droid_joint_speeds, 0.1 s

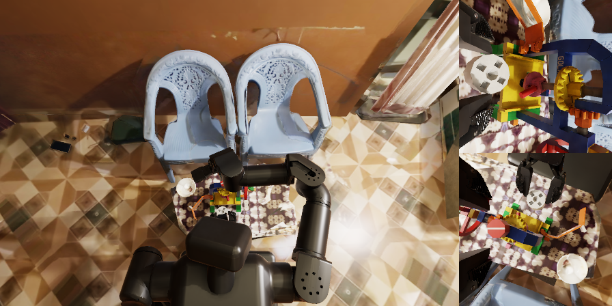R joints -92 -18 94 -111 -7 66 78, 401 17 340, 0 2 -100, 90 45 1, 55. L joints 22 13 -45 -116 23 21 57, 294 26 129, 76 8 -65, 12 -99 1, 59. Camera 35 -27 1405, 43 2 -90, 2 -100 -1

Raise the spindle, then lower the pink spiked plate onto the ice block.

[0.00, 0.00, 0.00, 0.00, 0.00, 0.00, 0.00, 0.33, -0.24, 0.13, -0.15, 0.05, 0.24, -0.10, 0.18, 0.79]
